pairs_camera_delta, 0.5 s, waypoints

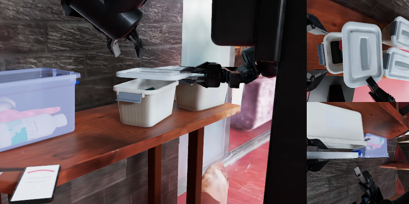R 104 -93 1049, -100 0 -1, 0 -97 -23, 14. L -79 -145 956, 23 78 58, 85 13 -51, 77. Camera 317, 1 -97 -23

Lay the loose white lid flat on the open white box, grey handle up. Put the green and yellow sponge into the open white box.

R: position x=-20 y=+20 z=-14 rotation rx=+0.1 ry=-0.5 rz=+0.1 grip=-14 | L: position x=-1 y=+0 z=+0 rotation rx=+0.0 ry=+0.0 rz=-0.1 grip=+1
